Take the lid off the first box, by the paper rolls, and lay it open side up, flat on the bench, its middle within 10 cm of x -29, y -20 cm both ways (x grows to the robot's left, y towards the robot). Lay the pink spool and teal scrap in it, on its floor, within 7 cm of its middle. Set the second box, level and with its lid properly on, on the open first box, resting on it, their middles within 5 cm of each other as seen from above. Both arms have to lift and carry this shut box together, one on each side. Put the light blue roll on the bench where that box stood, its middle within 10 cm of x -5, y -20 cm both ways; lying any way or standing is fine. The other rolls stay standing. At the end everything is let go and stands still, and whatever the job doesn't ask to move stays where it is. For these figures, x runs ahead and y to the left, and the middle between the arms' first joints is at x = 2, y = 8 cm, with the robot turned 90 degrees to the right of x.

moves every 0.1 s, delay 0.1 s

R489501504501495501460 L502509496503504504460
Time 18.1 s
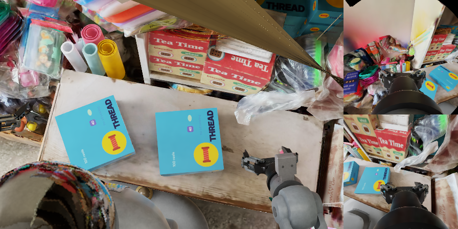C576 R566794299498583556599496510101e582699175 L402757328536556574590500456101e355686189

R478503509502490502460 L504517492506507508460
R463505514504482502460e531486531 L507534483509512514460
R453507518505477503460e535487542 L509542479512516518462
R449509518504475503460 L509548475511516519474
R450509520504476503460 L508547476512516519486
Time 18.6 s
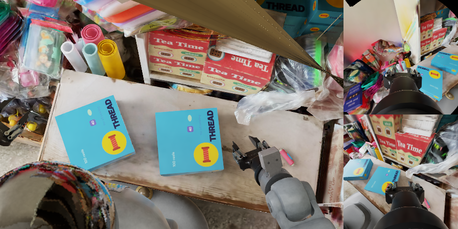C576 R548795306478578558593499537040e590697185 L406769322539552576576530442043e354685191

R450508521505477503474 L509543478513517518500
R450507521505478503488 L507542479513517518500
R449508519504479503500 L505539482514518517500
R449508520503480502500 L505536483514519516500
R449509519502482502500 L503533484514519515500
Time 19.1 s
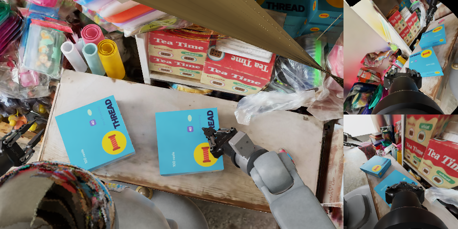C576 R518800315449573547567499574003e590713203 L412789312549544575534570437035e353693195

R448509518502484501500 L503529485515519513500
R448511515501485500500 L502526488515520512500
R446511513500485500500 L501524489515521512500
R447511513499487499500 L500521491516522511500
R448512512499488498500 L500521490515522511500
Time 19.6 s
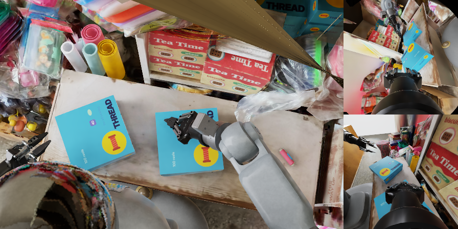C576 R494805321439572533546498589003e582729220 L415798307566536566498588453035e351702203

R446512511499488498500 L500521490515522511500e486510534
R447513511499488498500 L501519491516522511500e487509535
R458510509499490499500 L500516492512517509500
R470508507499493499500 L499512494508512507500
R487505505500497499500 L500507496504506503500
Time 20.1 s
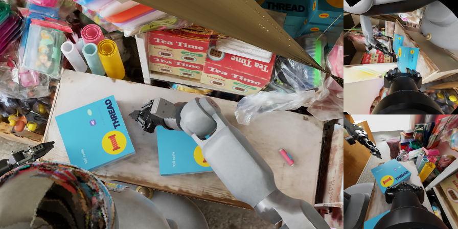C576 R469810326435574520527499596003e570739239 L416806302581534548470594484035e347707216

R495502502 L499502500
R502502500 L500502498
hold
hold
hold
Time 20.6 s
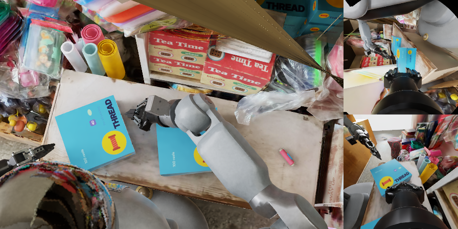C576 R466811327436574518526498597003e568740242 L416808302582534546468594487035e347709218

hold
R499508499 L506509502
R498517497 L513518505
R498519496 L515519505
R498517496 L513516504
R499513498 L510509503
R498512498 L509502503
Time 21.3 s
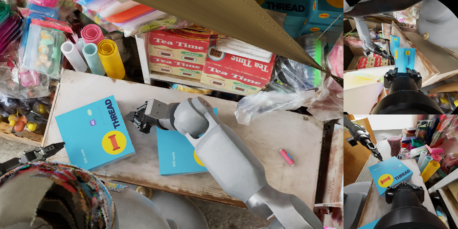C576 R466818326436574519526498597003e566741241 L423815304582534546468594487035e351716219

R499507499 L506496502
R499503499 L505492502
L503490501
L502488502
L505488504502501497500
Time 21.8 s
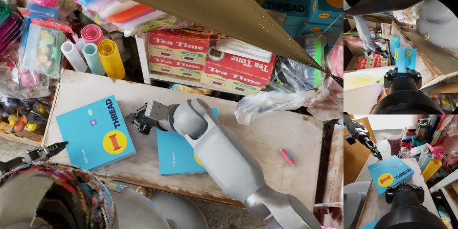C576 R466820326436574519526498597003e566742241 L424813304582535546468594487035e351716218

L507489504503501495500
L505494503502500496500
L504498500500500496500
L505498501501500496500
L504498502501500496500
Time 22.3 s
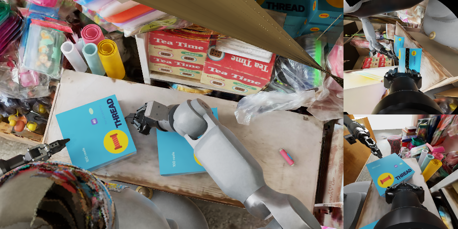C576 R465820326436574519526498597003e566742241 L427809306584526547475596491035e352717219

L504498501501500496500
L504498502502500497500
L503500500
hold
hold
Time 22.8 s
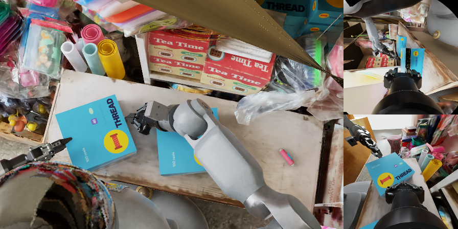C576 R466820326436574519526498597002e566742241 L429808306585522547479598492035e353720220

hold
hold
R500500500500500500533 L500500500500500499464
R500500500500500500533 L500500500500500499464
R500500500500500500524 L500500500500500500476
R499499499500500500507 L500499500500500500495
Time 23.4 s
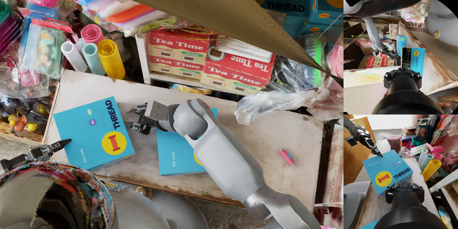C576 R466820326436574519526498597031e566742241 L429808306586521547480598492003e353720220

R499499499
R498499499
R498499499
R499497499
R500494499
R510478496497503498500 L502486501
R520463494495506497500 L503472502
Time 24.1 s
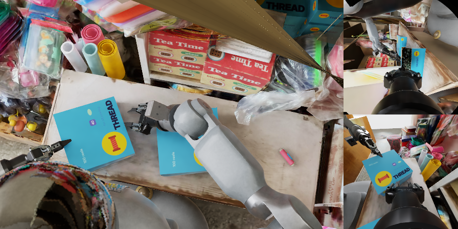C576 R467818324437576518528501596035e569740239 L429807306585522547480598492002e352717219

R539469493497507496500 L509459500498500498498
R556486489497507495500 L513455497495499496498
R565497483495508494500 L524452491487498492498
R564496484495508494500 L532450488480497489498e482462498
R564496484495508494500 L536460490476498487498e481470512
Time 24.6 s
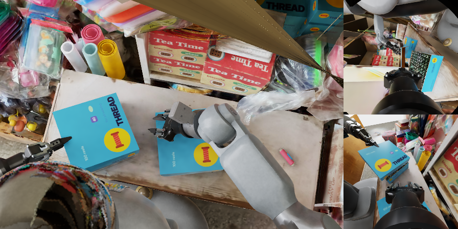C576 R489809318445581518538506592035e580731230 L435788305585523548488596476002e347706215

R564496485495508494500 L535474493473500488498
R565497485495508494500 L533486493471500488498
R565497485496508494500 L532489494471501488498
R566497484495508494500 L531491496470501488498e489498536
R565497484495508494500e522459485 L530492497470501488498e491500537
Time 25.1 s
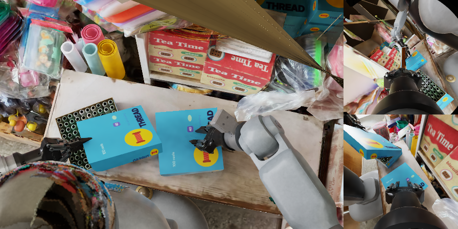C576 R523808307455588516552511585035e593714218 L452778303590525536510567427002e340699225

R566498485496508494500e521458488 L530495494470501489498
R567500485496507493500 L529496494470500489498
R566504486495507493500 L530497495470499489498
R564507489495508494500 L530499496470499489498
R563513491495508494500 L531501495470499489498
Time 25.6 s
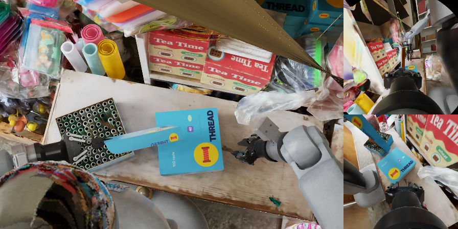C576 R550808300464592513562513577035e601698212 L466776302594523524520520404002e340704236

R563517493495508494500 L529505497470498489498
R562519494495508494500 L530507496470497489498
R563519495496508494500 L530509496470497489498
R562520495496507494500 L531510495469497490498
R561520494495507494500 L530512496469497490498e527533491
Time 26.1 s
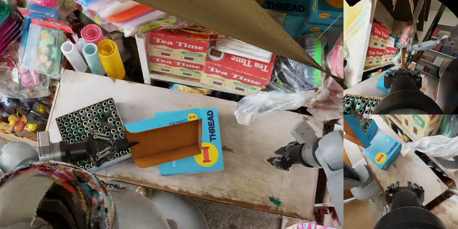C576 R578817295473596509572514568035e602695212 L482778300597515518522462410002e349720237

R550516496496507495500 L531513496469496490498e530533489
R540511498498505496500 L531515497469496490498
R522505500499503498500 L532514496469496490498
R511501502 L532515496469496490498
R505499503 L532518495470496491498
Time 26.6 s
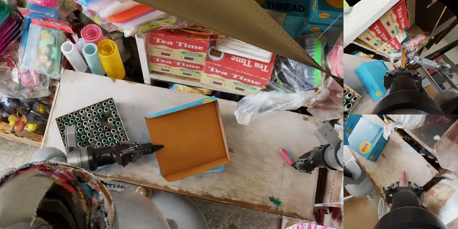C576 R596823293478597506578514562035e601699215 L498784297598506518515416448002e364735233

R504499501 L531520496471497491498
R505499501e502495503 L532529494474498492498
R505500501e503495503 L532538494477499493498e543523498
R505499502 L526536493483499495498e536518501
R502499501 L519530496488499497498
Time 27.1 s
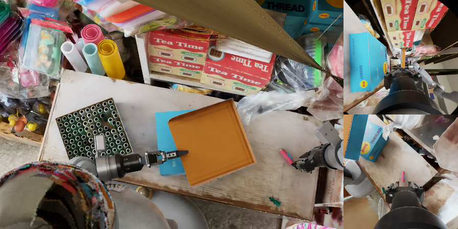C576 R596823293479598505578514561035e601698215 L516797294598499521501400494002e382746230

L509517498494500499498
L503507498
L500502499
L500502499
L500502499
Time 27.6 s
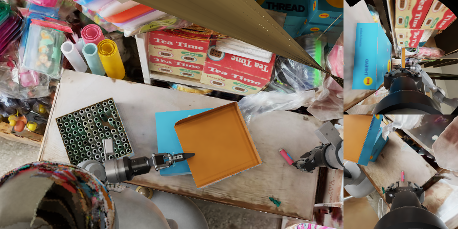C576 R597823293479598506578513561035e601698215 L518801294598500522500400499002e387749231

hold
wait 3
R498505502
R495509504
R491516507
R489520509
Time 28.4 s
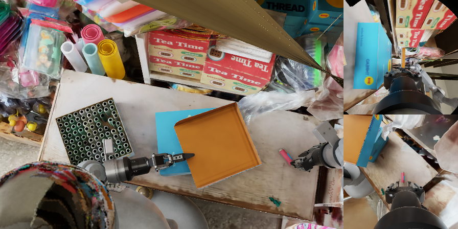C576 R595825294479598506578513561035e601700216 L518801293598500521500400500002e387749231

R490517508
R493513506
R499507503
R499503500
hold
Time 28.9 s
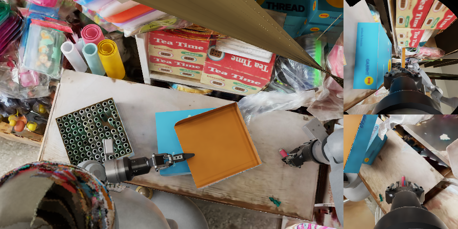C576 R591831297479597506578513561035e598707219 L518801293598500521500400500002e387749231

hold
hold
R501500500500500500476
R501500500500500500476
R501500500500500500483
R500500500500500500495
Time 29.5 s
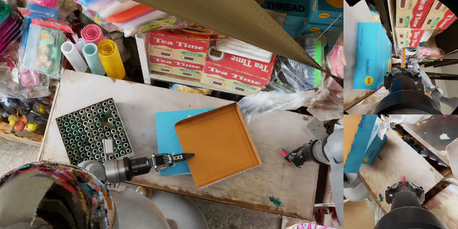C576 R592831297479598506578513561016e598706219 L518801293598500521500400500002e387749231

hold
hold
R500500500500500500506
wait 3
R496489500501496500500
R493477501501491500500
R487460502502485501500
R481449504504481501500
R480443504504479501500
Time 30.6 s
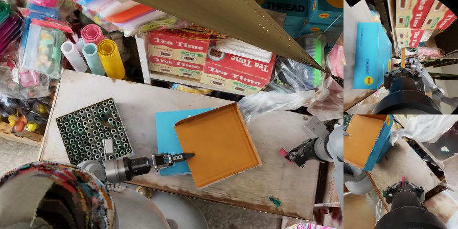C576 R588820297478597504568512572015e601699218 L518801293598500521500400500002e387749231

R478443504504479501500
R479445506504479501500
R477447505504479501500
R469458506504479501500
R462469506504479501500
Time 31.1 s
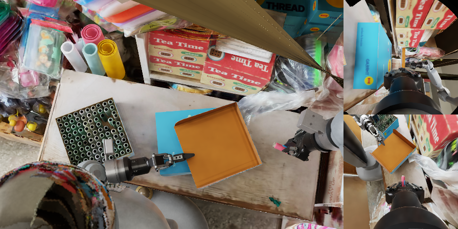C576 R578793298475597501536508593015e605685216 L518801293598500521500400500002e387749231

R449484507504479502500
R443493508504480502500
R437499507504479503500
R438500507504479502500
R442502507503482502500
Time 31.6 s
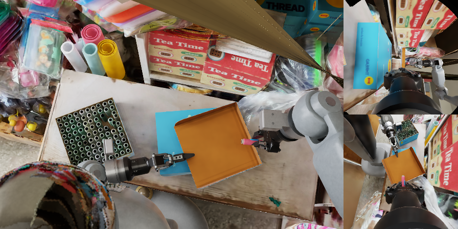C576 R550788302474597498497502600015e603694222 L518801293598500521500400500002e387749231

R446504507503484502500
R463514504502490501500
R475522502500496501500
R487522500e497506511
R490517500e499500510
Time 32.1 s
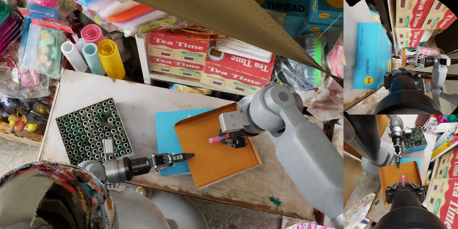C576 R532795303472596496482499598015e599706230 L518801293598500521500400500002e387749231

R497508501
R499503500
R500500500
hold
hold
R500500500500500500520
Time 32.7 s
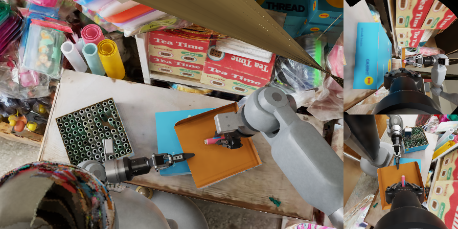C576 R532797304473596496482499598016e599706232 L518801293598500521500400500002e387749231

R500500500500500500520
R500500500500500500515
hold
hold
hold
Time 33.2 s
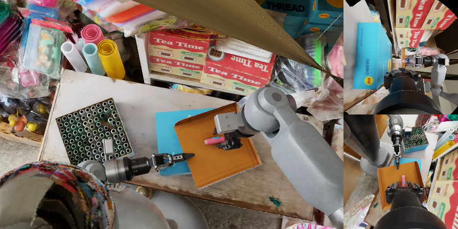C576 R532797303473596496482499598035e599705232 L518801293598500521500400500002e387749231

hold
R500499500
R501497499
R509481492500506498500
R517465486499511496500
R529473477500512495500
R535489469500511496500e514449467
R540499461498512495500
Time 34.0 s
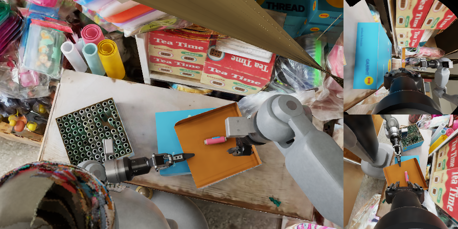C576 R543787295478597500499500600035e604689222 L518801293598500521500400500002e387749231

R541500461498512495500
R540500460498512495500
R542500461498512495500
R538505462498511496500
R537509464498512495500
